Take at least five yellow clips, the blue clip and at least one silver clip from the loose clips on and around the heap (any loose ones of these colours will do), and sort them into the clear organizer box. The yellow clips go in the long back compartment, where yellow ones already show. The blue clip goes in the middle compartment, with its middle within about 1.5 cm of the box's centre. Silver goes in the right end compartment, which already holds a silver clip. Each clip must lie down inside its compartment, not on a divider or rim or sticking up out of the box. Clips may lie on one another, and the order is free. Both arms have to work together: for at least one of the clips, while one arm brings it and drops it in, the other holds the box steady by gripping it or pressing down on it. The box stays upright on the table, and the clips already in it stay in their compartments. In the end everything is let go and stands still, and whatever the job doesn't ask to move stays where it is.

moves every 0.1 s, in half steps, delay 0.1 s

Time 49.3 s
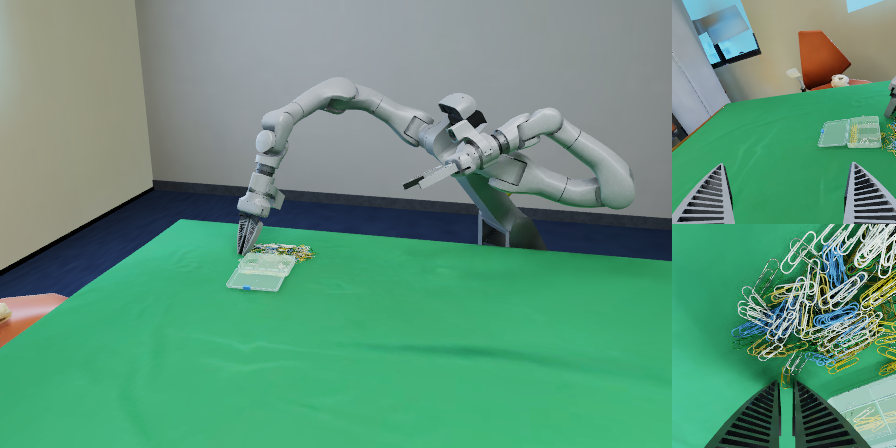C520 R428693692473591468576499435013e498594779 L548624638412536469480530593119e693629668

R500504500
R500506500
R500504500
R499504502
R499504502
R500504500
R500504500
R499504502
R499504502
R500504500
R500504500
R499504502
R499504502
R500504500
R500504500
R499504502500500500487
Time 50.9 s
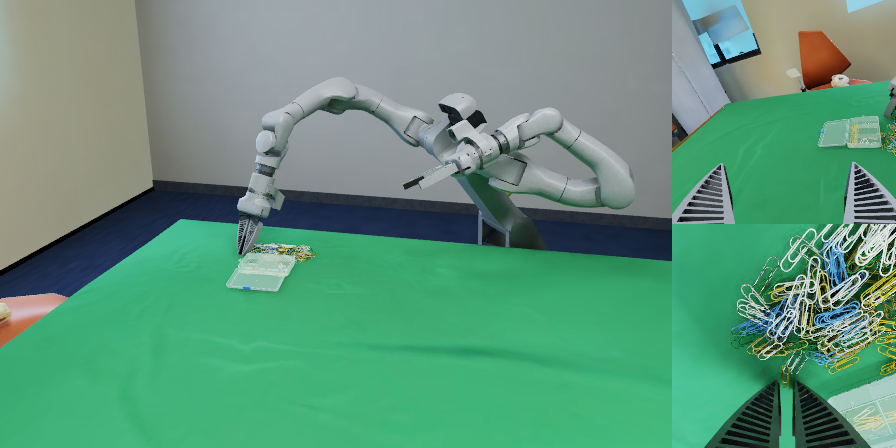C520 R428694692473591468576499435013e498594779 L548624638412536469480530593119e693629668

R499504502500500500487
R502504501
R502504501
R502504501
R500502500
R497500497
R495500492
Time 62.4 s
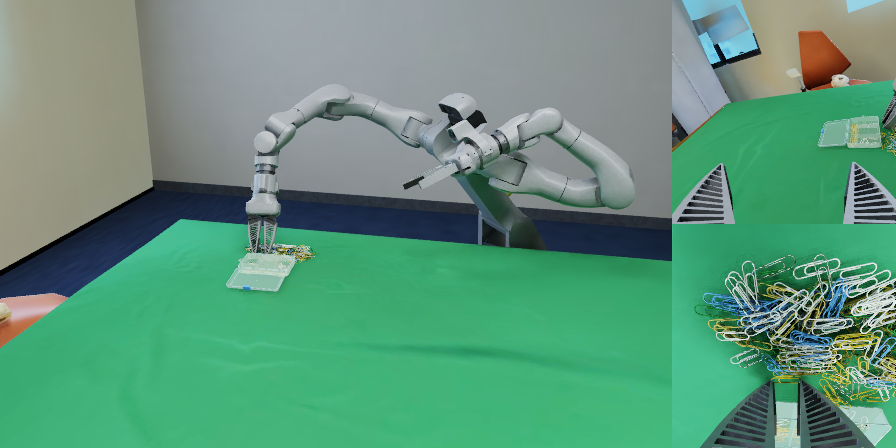C520 R443693686496588453600500491023e496603789 L548624638412536469480530593119e693629668

R501488504
R502478505
R499468504
R497462501
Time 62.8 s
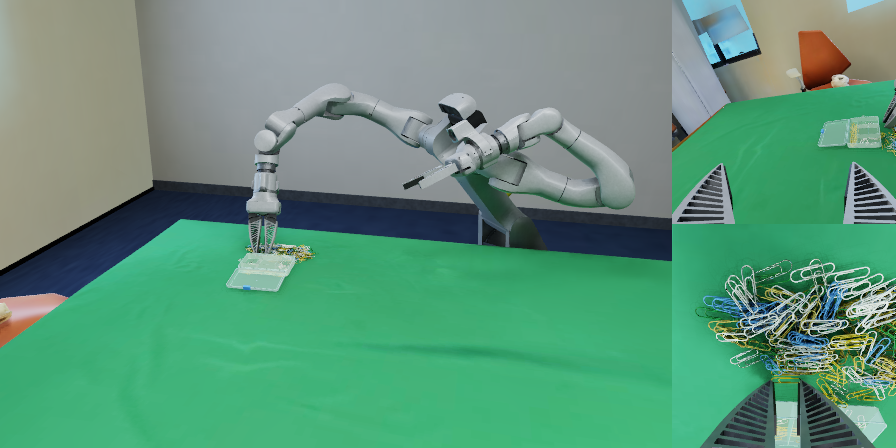C520 R443692687496588453600500491023e496602789 L548624638412536469480530593119e693629668

R496466499
R497470497
R497480497
R497486497
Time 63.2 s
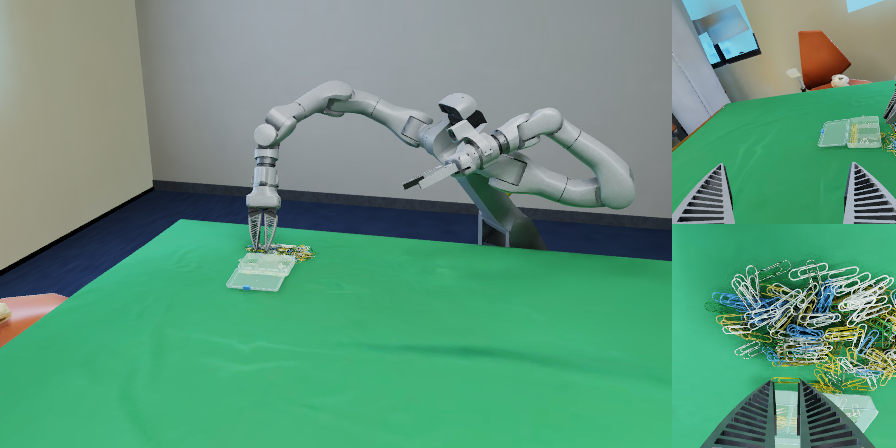C520 R443688687496589454600499491023e497600790 L548624638412536469480530593119e693629668

R498488495
R498488495
R498488495
R498488495
R499492496
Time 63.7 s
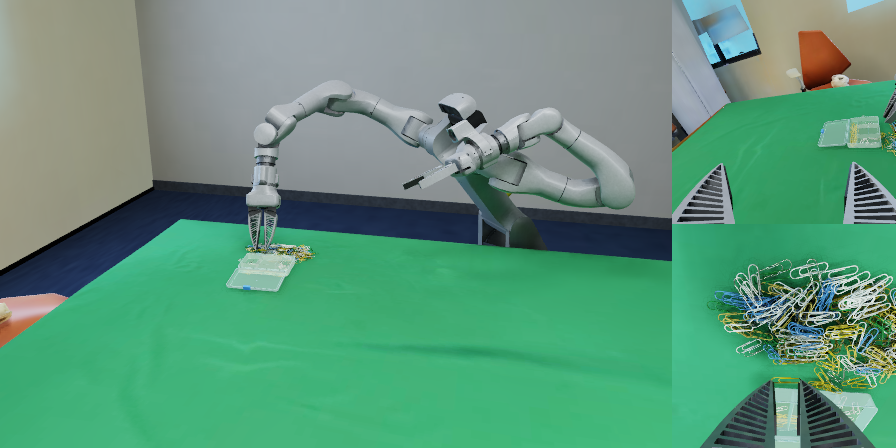C520 R443687687496588454600500491023e497599789 L548624638412536469480530593119e693629668

R499494497
hold
hold
hold
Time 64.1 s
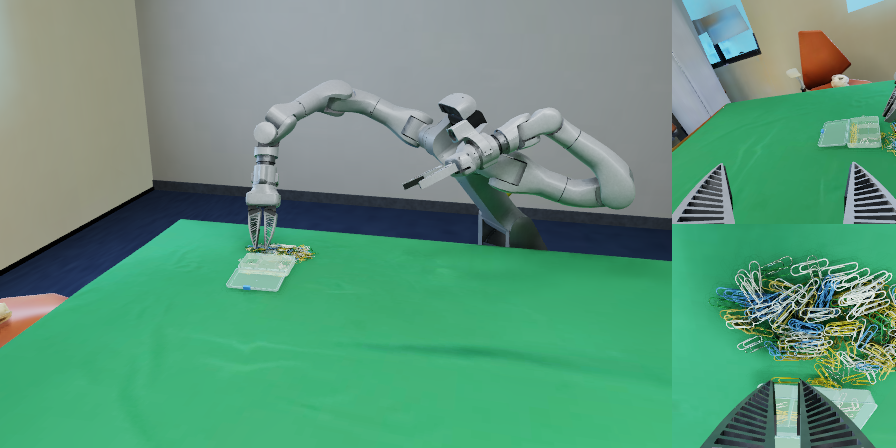C520 R443686687496588453600500491023e497599789 L548624638412536469480530593119e693630668

hold
R499488497500502500490 L497506501502502501488
R499478496499506502490 L493510502503504503488
R498470463499512504490 L486522503506512506483
R498470435498518506490 L479532505510516508490
R496484405497522508490 L467536509510518512483
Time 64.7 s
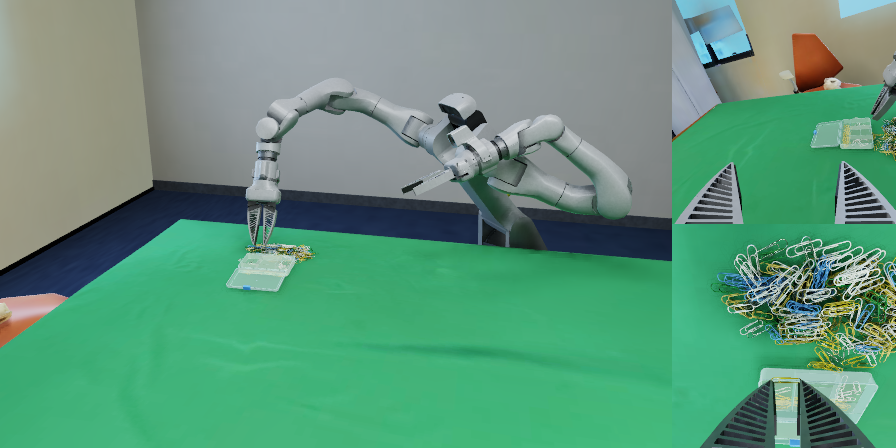C520 R442681682491588453599502485023e497598786 L546628638410535476484525595097e691637664

R495504390497526508490 L460542511512520513489
R498528399498524506490e494548413 L451542512512520513482
R500542417501520504490e496558424 L443540511510518512489
R506556460502514501490 L434538512509514510483e456560474
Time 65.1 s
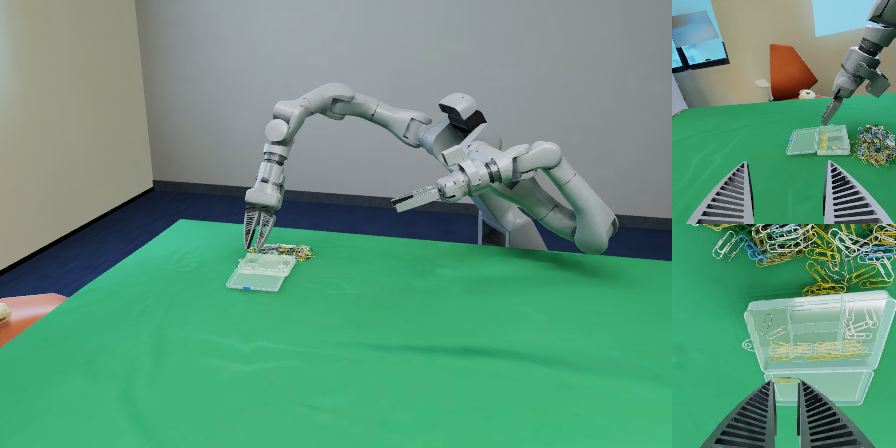C520 R440679661477585452594507468023e497601772 L537639641405531492497515599072e681656655

R508552484500508500490 L429538513510512508490e470532476
R506530496 L426542518509510503483
R505514498 L423542519508510503490
R503506499501500498515 L428530512503506503483
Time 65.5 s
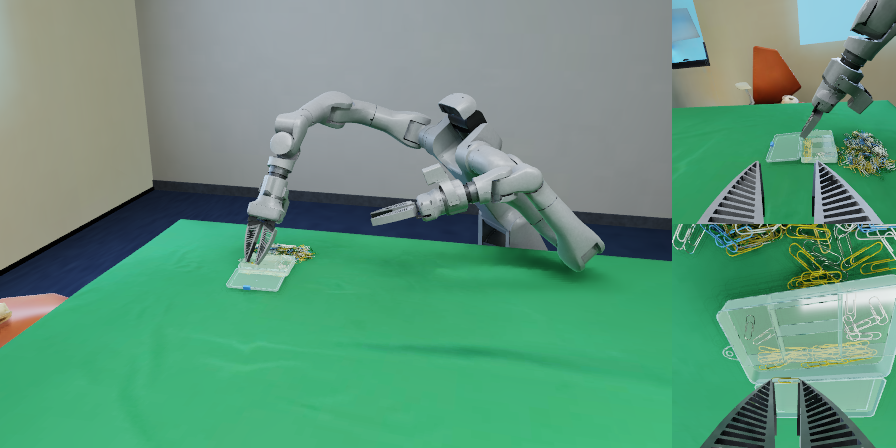C520 R440686658474585454593508463023e496606768 L522649644404528502505508600048e673664648

R503506499501500498515 L435522510503504503490e475482446
R502506501500500500514 L456514505502502501483e490468458
R501506503 L475516506503502499489
L487508502500500500494
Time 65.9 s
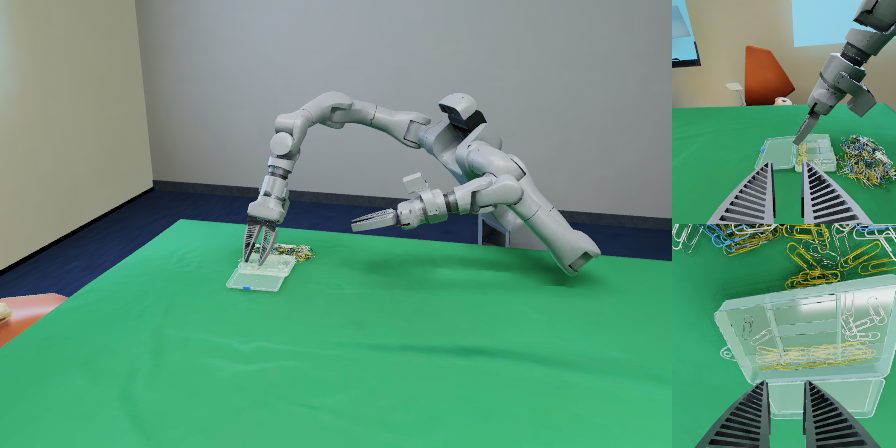C520 R440686658474585454593508463036e496606767 L511654646404527506508505600025e668664639

L495500496
L499496497
hold
hold
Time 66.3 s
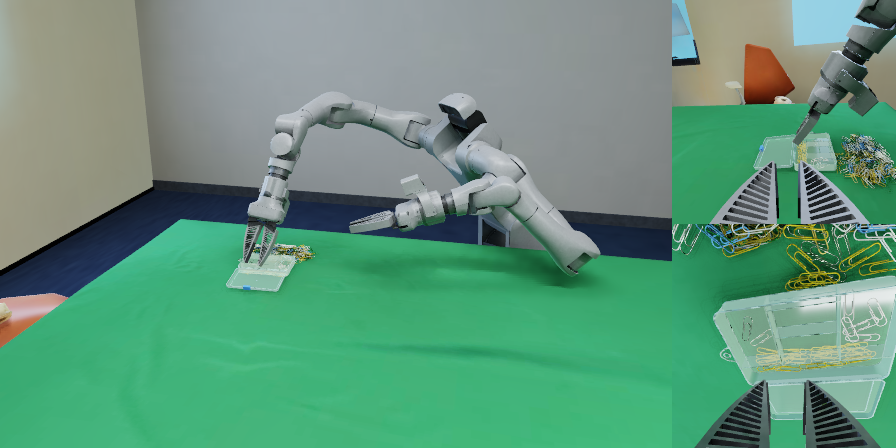C520 R441686658474585454593508463036e496607768 L510655646404527506508505600021e667663638

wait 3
R500494500501506498476 L491502501
R499488502501512498476 L484506503
R498478512499528496489 L469514504501502498500
R494468523499540496500 L456522505e463480450
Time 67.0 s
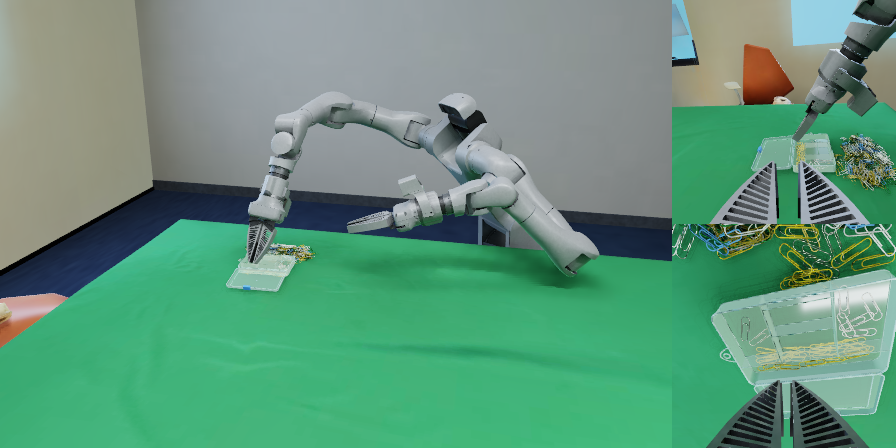C520 R441685658473585456590506456009e496606767 L507656647404528507508505600021e664663635

R488472545501552496500 L435528510499502496500
R487478559500560494500 L424536517500504494500
R485482565500564494500e493512525 L415534518499504491500
R484488569500564494500e494512521 L411532517499502491500
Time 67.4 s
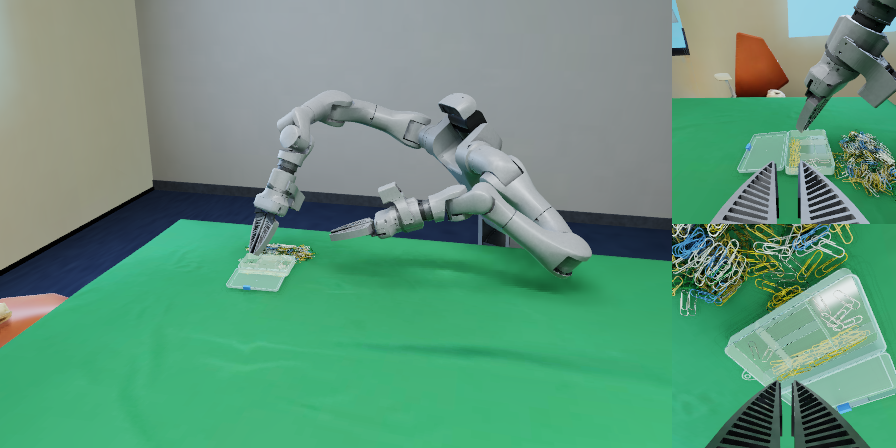C520 R440681667462587469567502426011e496606769 L495664651406532509511502599021e652657622

R492502567499564491500 L409526516496504488500
R490504569500564494500 L407522515495504485500
R490508569500566494500 L406512506494504483500
R492510567501566492500 L403498499494504483500
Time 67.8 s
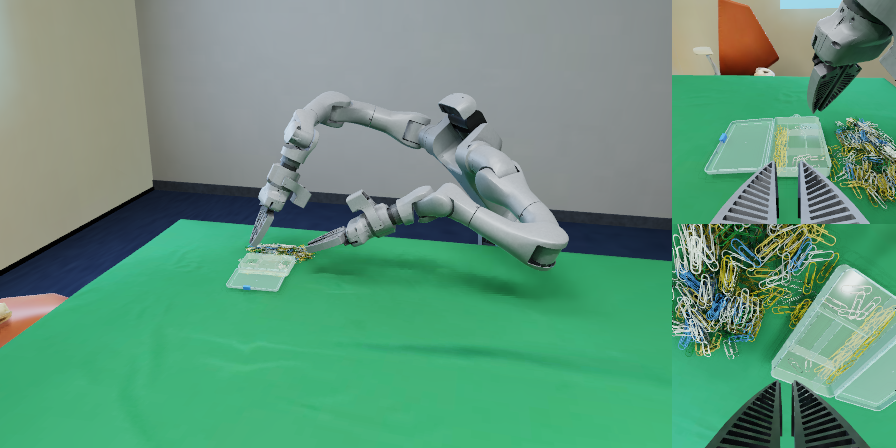C520 R438680681457589487527499404011e495607772 L479675658411544514515499599021e629645608

R495524562501566492500e508476484 L408484490492502487500e361502479
R495532556500564494500e512464472 L411480499495504485500e356534492
R489520530499556497500 L429472515497506490500e385526501
R491522512498548499500 L451462512498504499500
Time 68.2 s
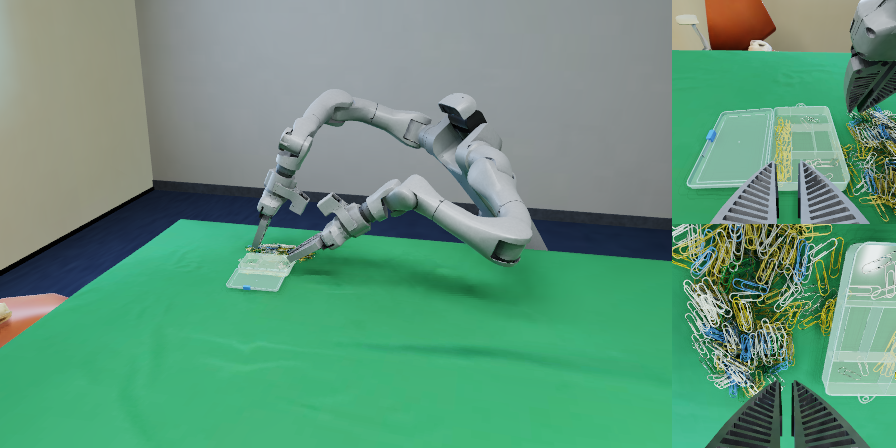C520 R438687694463592507481499402011e497604768 L465680658418556514517499599021e607640604

R496522505501532498500 L482484504
R497516501501520498500e512492466 L495498502
R498506499500508500500
R493492495 L502504501
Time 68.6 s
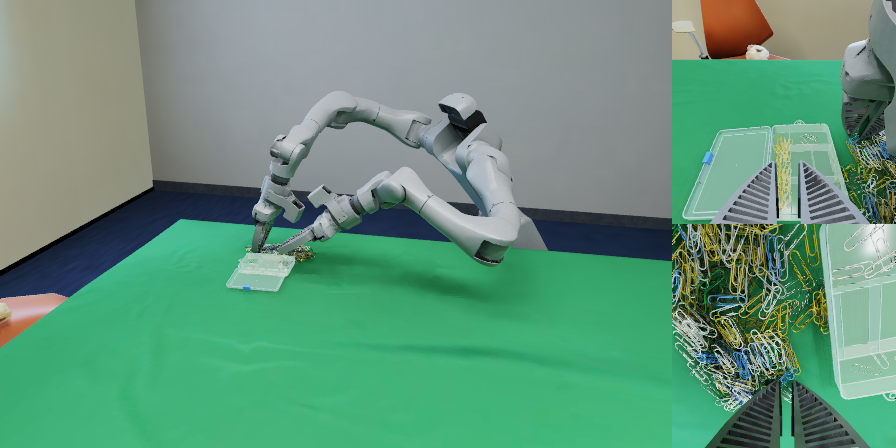C520 R438692695467593514461500408011e498604761 L461676659418555515518500598021e599641604

R494492498 L502504501
R496496501 L502504501
R496496501
R496496501
R498496499
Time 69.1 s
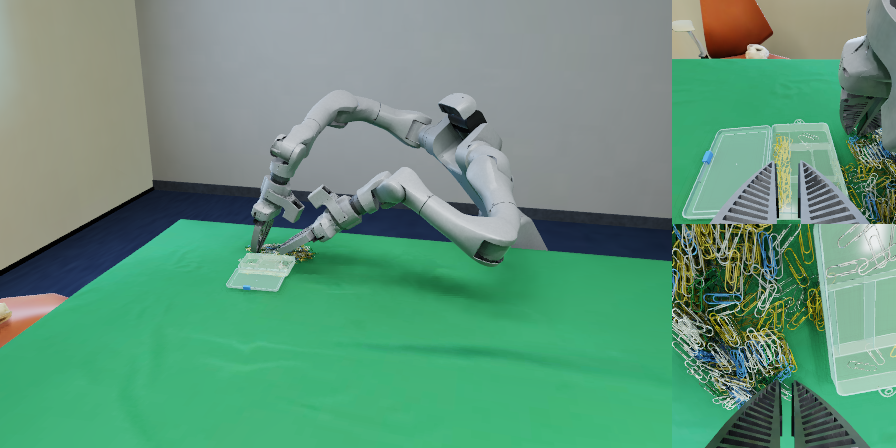C520 R438691695466593514461499408011e499603761 L461676659418556515518500598021e599641604

hold
hold
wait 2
R500504500 L496506501
R500506500 L493510502
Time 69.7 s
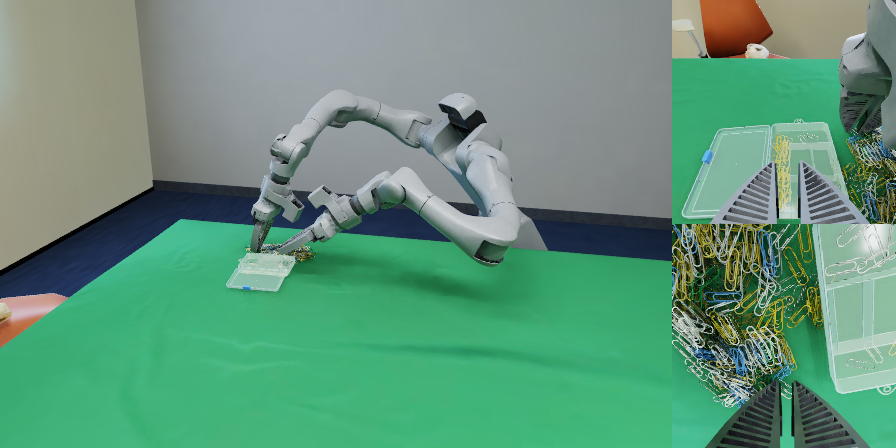C520 R438691695466593514461499408011e499603761 L461677660418556515518500598021e599641604

R500510500 L489518502
R500512500e509480488 L485526505
R502512501e511472487 L487532506
R498496495 L489534507
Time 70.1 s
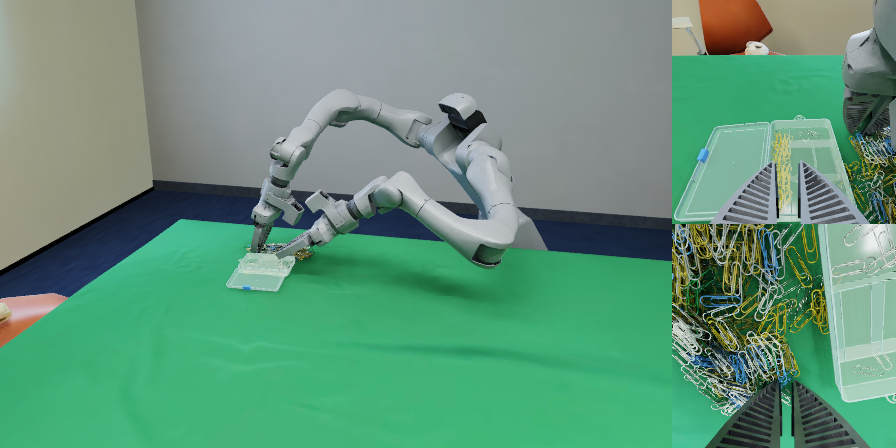C520 R438694695466593514461500408011e499602760 L459681660418556515518500598021e598643605

R499498496 L492532504
L497528503
R500502500e511478487 L499522502
Re514474486 L499518502
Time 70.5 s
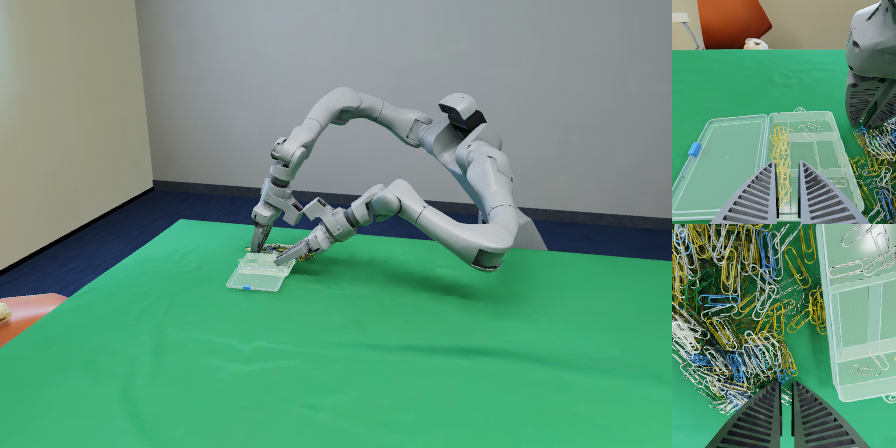C520 R437693695465593514461499408011e500599759 L458686660418556515518500598021e597646606

R500500500 L500500500
R500500500500500500500 L500500500
R505494498
R504494501
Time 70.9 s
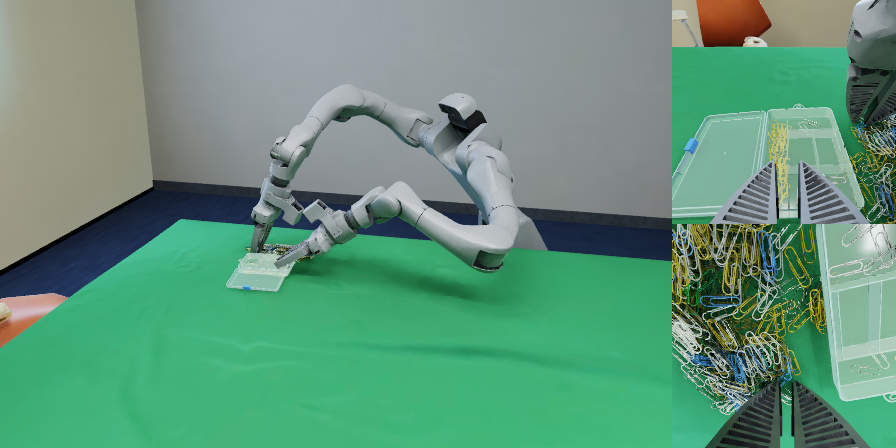C520 R438693695466593514461499408011e502596758 L458687661419556515518500598021e598646606

R502496501 L499506497
R502502501502500501500 L497510497
R502504501 L498508499
R502506501e509482493 L500504500
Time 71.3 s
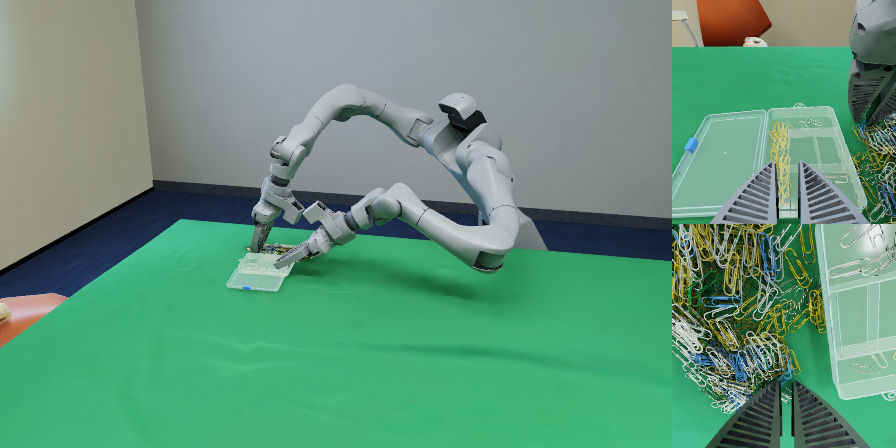C520 R438693695466593514461499408011e502595758 L458688660418556515518500598021e598647606

R504504501e512478491
R506498496
R510500495
R511500498
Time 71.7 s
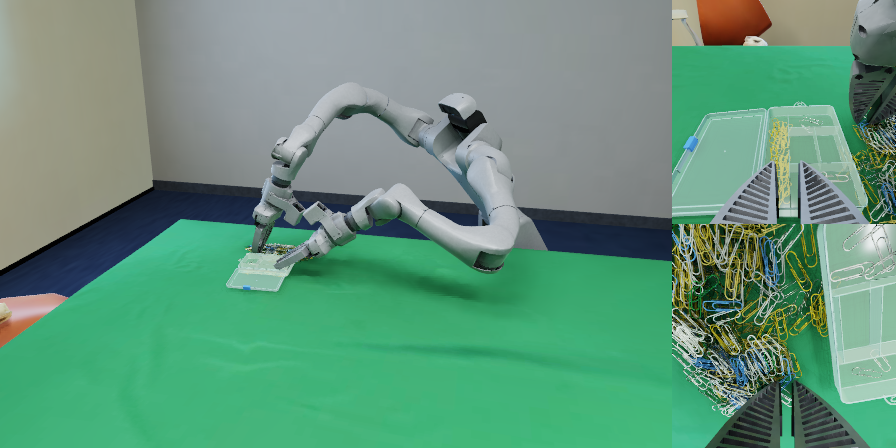C520 R439693695466593515461500408011e503593756 L458689660419556515518500598021e598647606

R511500498e510480497
R511500498e511478493
R508500496
R505500498
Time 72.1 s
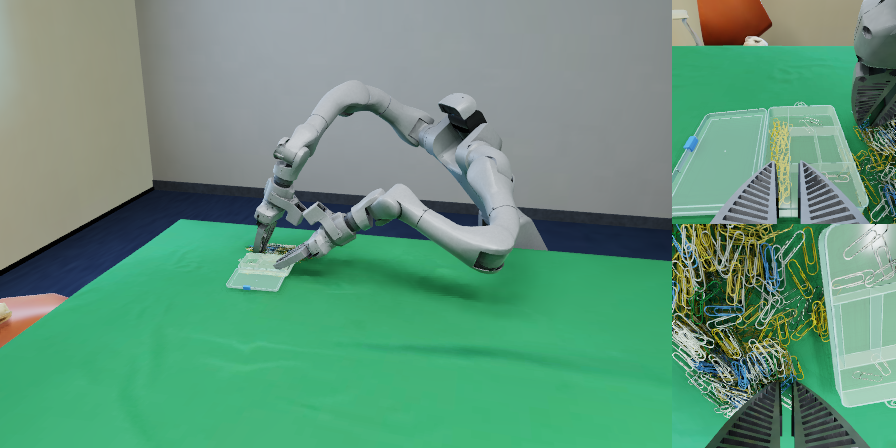C520 R440693695466593515460500408011e505591756 L458689660418556515518500598021e598647606

hold
hold
R498502499
R494502498
R494502500
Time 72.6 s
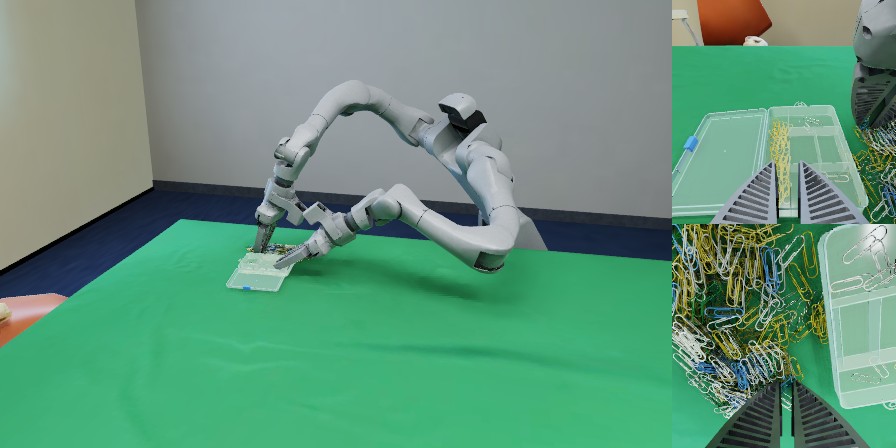C520 R440693694466593514461500408011e505590755 L458689660418556515518500598021e598647606

R495506502
R497506503e506492494
R499508502e506490494
R501504498
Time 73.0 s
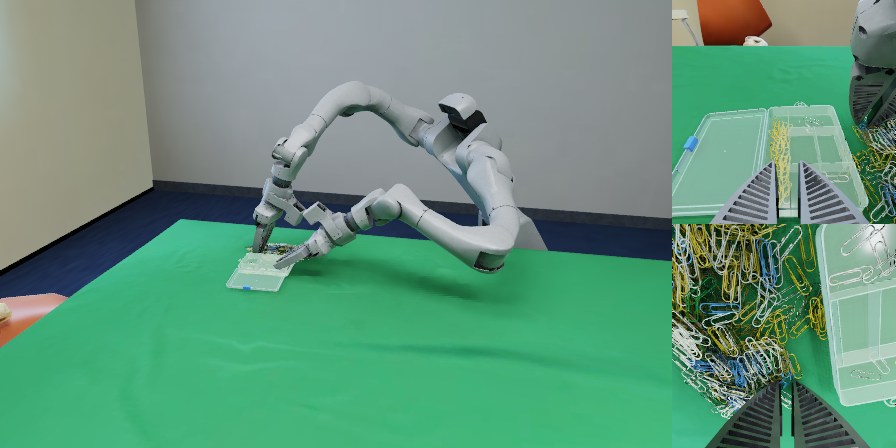C520 R439694695466593515460500408011e505590755 L458689660418556515518500598021e598647606

R503504499
R505504498
R510504497
R511504498
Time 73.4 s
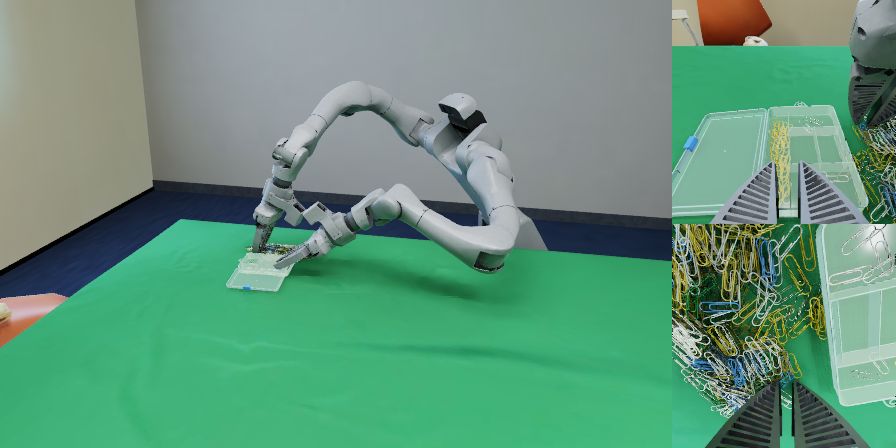C520 R439694695466593515461500408011e506590754 L458689660418556515518500598021e598647606

R511504498
R510504497
R508504496e506490496
R507504498e506490496
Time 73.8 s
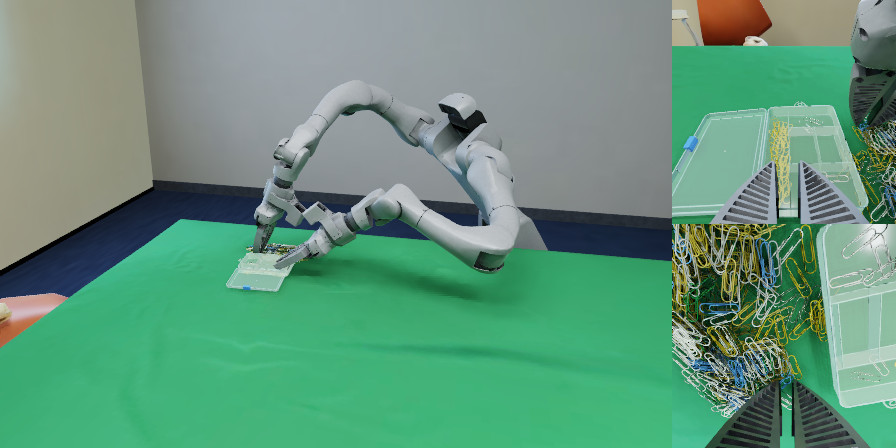C520 R439694695465593515460500408011e506589754 L458689660418556515518500598021e598647606

R507504498
R507504498
R507504498
R507504498
R507504498
R505504498
R505504498
R505504498
R505502498
R505502498
R505504498
R505504498
R505502498
R507502498
R510504497
R512504496
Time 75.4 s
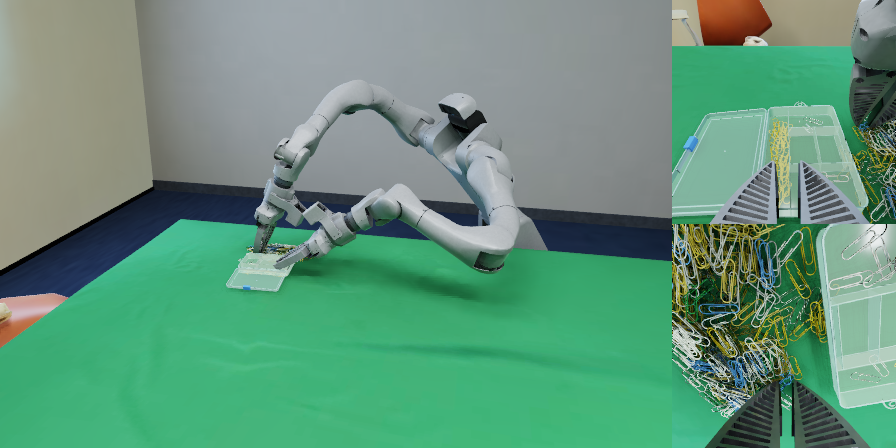C520 R440694694465593515460500408011e507588753 L458689660418556515518500598021e598647606

R512502496
R512504496
R510504497
R508504496
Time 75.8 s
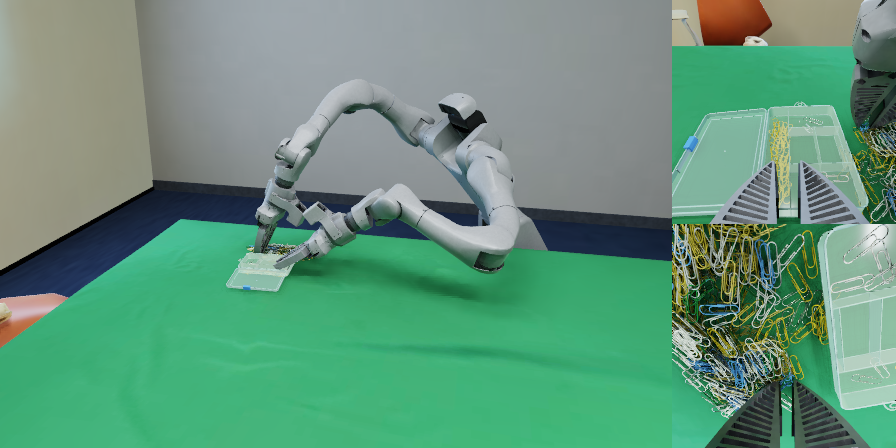C520 R440694695465593515460500408011e507587753 L458689660418556515518500598021e598647606

R508504496
R508502496
R508502496
R508504496
R508504496
R508504496
R508504496
R508504496
R508502496
R508502496
R508504496498500499488 L500500500498500499479
R508504496498500499488 L500500500498500499479
R506502496 L500500500499500502495
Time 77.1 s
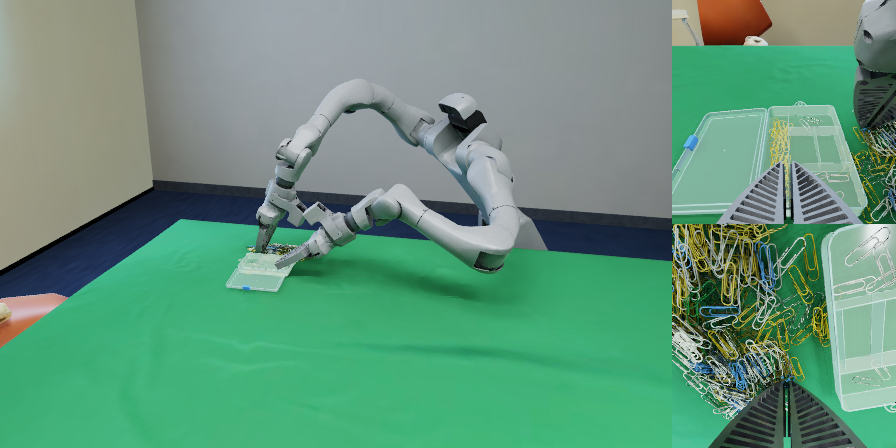C520 R441694695465593515461500408003e507587753 L458689660418556515518500598004e598647606

R506502496
R506502496
R506502496
R501500498
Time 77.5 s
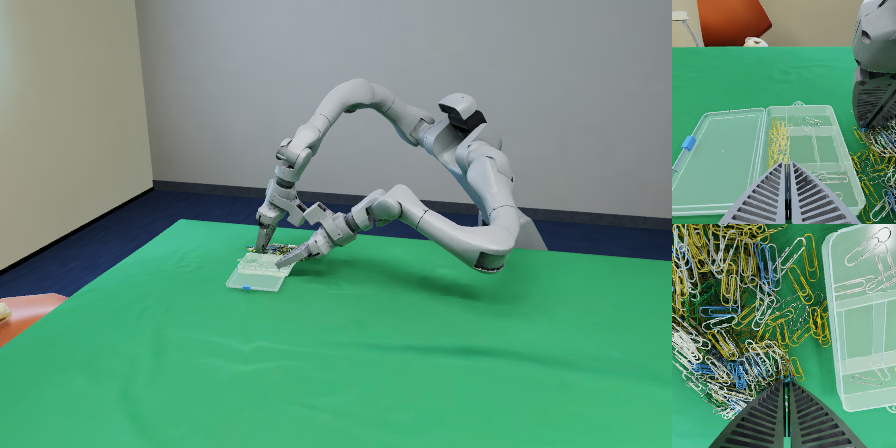C520 R441694694465593514461499408003e507587753 L458689661418556515518500598002e598647606

R496498499
R492498499
R484498503
R481498506
R480496508
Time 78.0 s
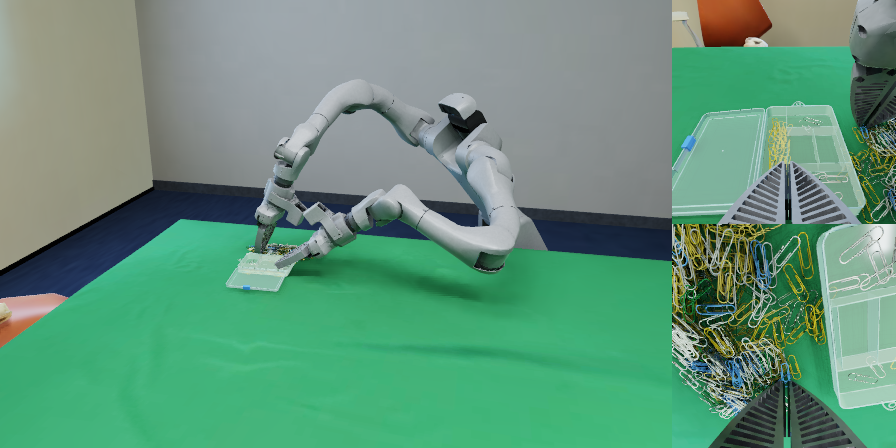C520 R440693694466593513461499408003e507588754 L458689660418555515518500598002e598647606

R485488507
R489480507
R490470505
R490464503
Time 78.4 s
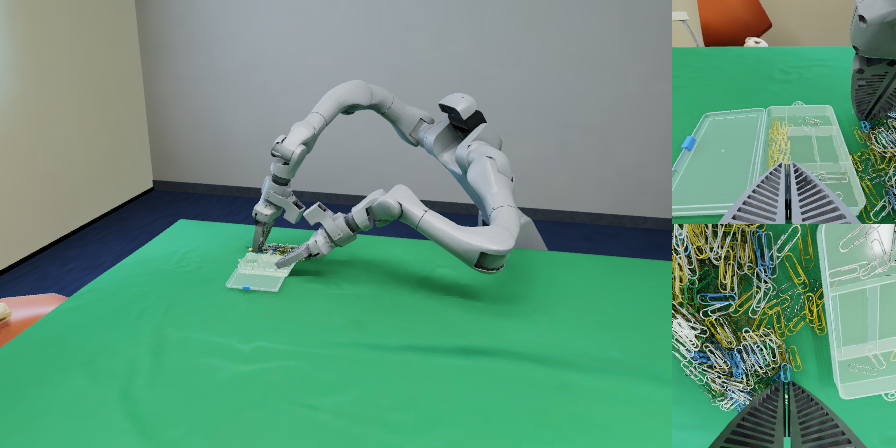C520 R438692695467593514461500408003e506588754 L458689660418555515518500598002e598647606

R492468499
R495474496
R497484497
R497490497
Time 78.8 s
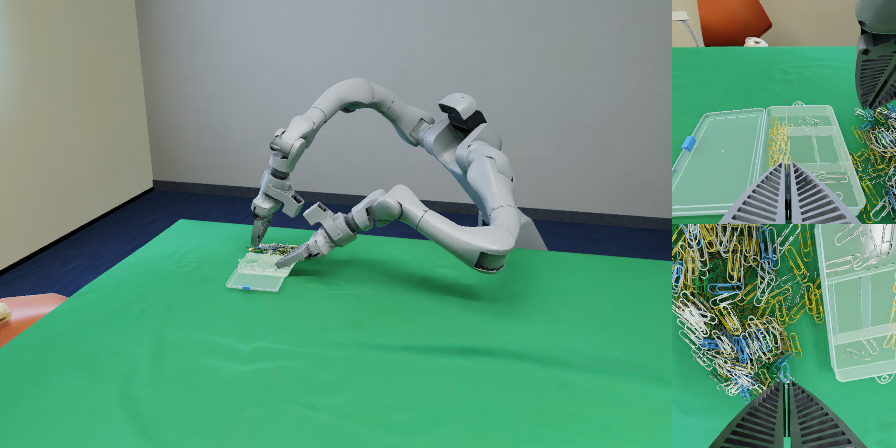C520 R438687695466593514461500408003e507587754 L458689660418555515518500598002e598647606

R497492497
R497494497
R497494497
R497494497
R498496499
hold
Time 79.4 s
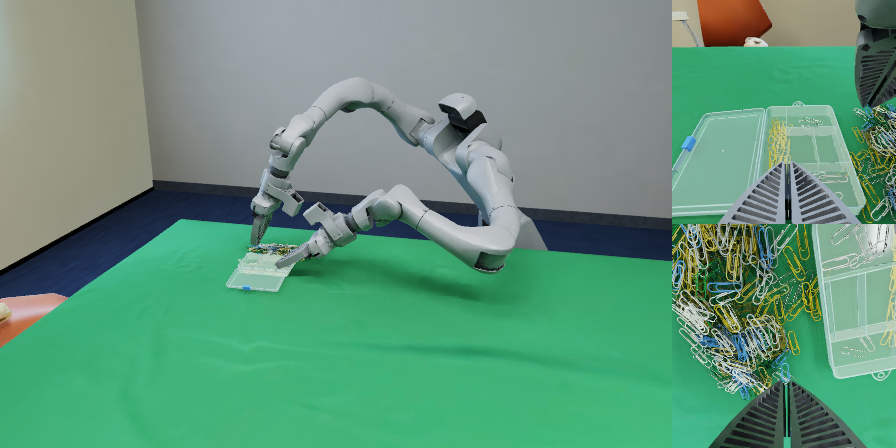C520 R437686695466593514460500408003e507587755 L458689660418555515518500598002e598647606

hold
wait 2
R501488498498494499497
R501478496496490501497
R507470469491480501497
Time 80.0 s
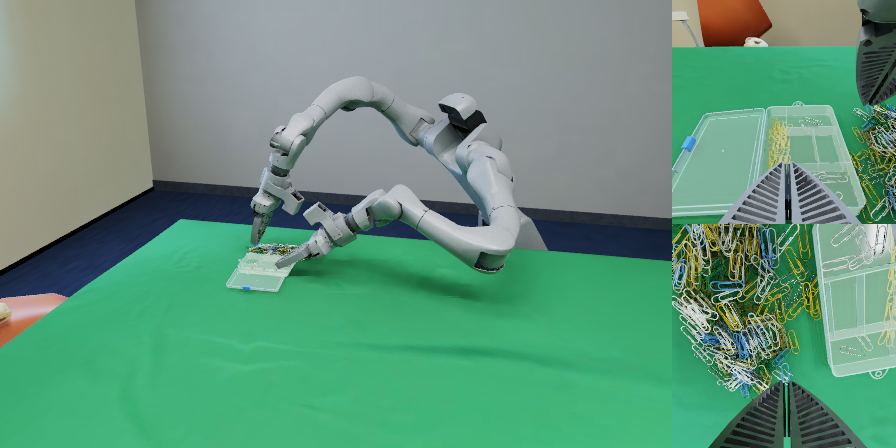C520 R437685695466593513463499407003e507585756 L458689660418555515518500598002e598647606

R515468442489472502497
R525480413484462503497
R533494397482456504497
R531514409482460502497
